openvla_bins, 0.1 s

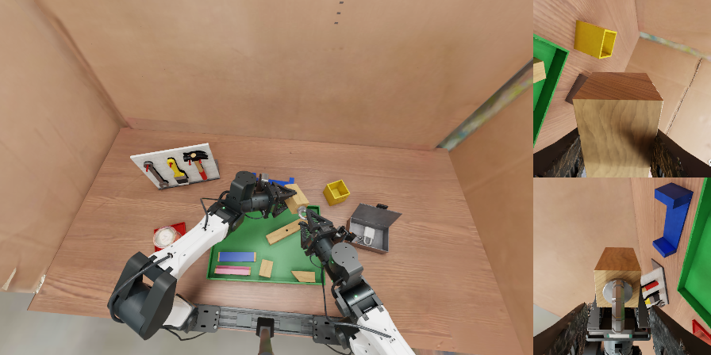R 120 125 679, -38 -65 66, -24 75 61, 47. L 76 67 727, 89 -6 44, 26 -74 -62, 48. Camera 881, 1 -48 -87

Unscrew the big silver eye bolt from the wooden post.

127 127 129 127 128 128 126 128 128 128 128 128 128 11
